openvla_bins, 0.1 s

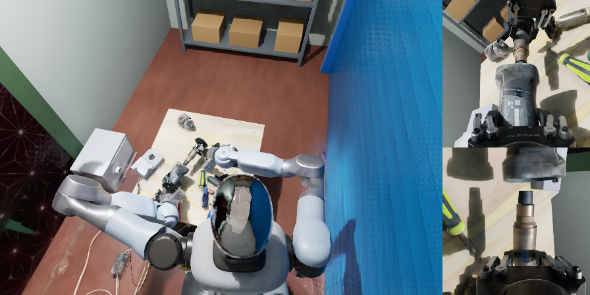R -136 16 1401, -52 -11 85, -59 -68 -45, 35. L -236 148 1321, -6 -43 90, 69 63 35, 63. Camera 1275, -2 -55 -83

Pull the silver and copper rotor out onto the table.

128 126 128 129 128 127 0 128 128 128 128 128 128 56
